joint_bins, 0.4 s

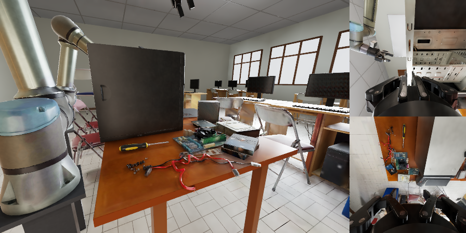R joints 80 -96 70 -89 -91 5, 524 -264 559, 42 -8 -91, 24 97 3, 82. L joints 68 -75 115 -221 -144 -89, 491 15 421, 24 -97 0, 3 1 -100, 15. Camera 82 -757 271, 59 77 -24, 79 -61 0

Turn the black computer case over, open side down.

128 128 128 128 128 128 239 130 130 128 122 126 124 1
